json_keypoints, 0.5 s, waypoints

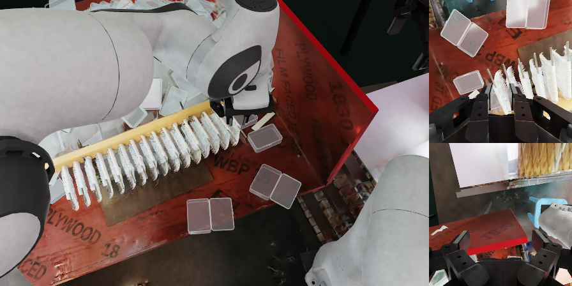R 287 -415 430, -1 1 -100, -100 0 1, 85. L 340 -125 223, 4 2 -100, 11 99 2, 23. Camera -111 29 900, 50 -11 -86, -22 -98 0
{"right": {"points": [288.0, -416.0, 550.4, 339.1, -415.1, 429.9, 234.2, -415.6, 431.1]}, "left": {"points": [335.9, -127.1, 343.2, 342.8, -103.1, 223.8, 337.9, -146.1, 222.8]}}

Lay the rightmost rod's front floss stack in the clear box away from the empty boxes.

{"right": {"points": [287.9, -416.0, 550.4, 339.1, -415.1, 429.8, 234.2, -415.7, 430.9]}, "left": {"points": [412.1, -145.0, 321.1, 384.5, -108.5, 208.1, 393.0, -150.1, 200.9]}}
